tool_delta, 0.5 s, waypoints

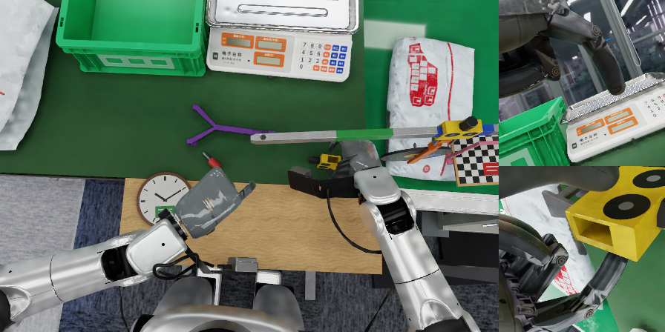R 182 863 195, 1 100 1, 14 -1 99, 39, tips 70 131 112, 68 149 132, 26 100 80, 22 99 84, 8 124 87. L -24 745 99, 32 79 52, -67 58 -46, 68, tips 47 -113 134, 25 -157 151, -11 -109 87, -17 -112 85, -26 -133 88. Camera 908, 0 98 20, 100 0 0

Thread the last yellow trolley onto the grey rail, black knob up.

R503499490500500499461t495510488i498490498r500500500 L500500500500500500502t500500500i500500500
